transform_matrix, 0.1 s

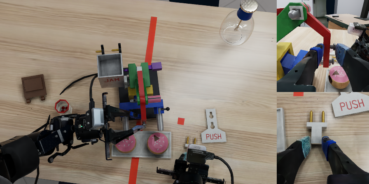R 194 -149 13, 70 -4 -71, -5 -100 0, 16. L 240 -8 143, 20 -97 12, -98 -21 0, 19. Camera 60 -25 895, 32 4 -95, 12 -99 0
right matrix: 0.710 -0.054 0.702 0.194 -0.038 -0.999 -0.039 -0.149 0.703 0.001 -0.711 0.013; gripper: 0.016
left matrix: -0.027 -0.979 0.204 0.240 0.118 -0.206 -0.971 -0.008 0.993 -0.002 0.121 0.143; gripper: 0.019

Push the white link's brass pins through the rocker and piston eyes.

right matrix: 0.710 -0.055 0.702 0.194 -0.039 -0.998 -0.039 -0.149 0.704 0.001 -0.711 0.013; gripper: 0.001
left matrix: -0.027 -0.978 0.205 0.240 0.117 -0.206 -0.971 -0.008 0.993 -0.002 0.121 0.143; gripper: 0.003
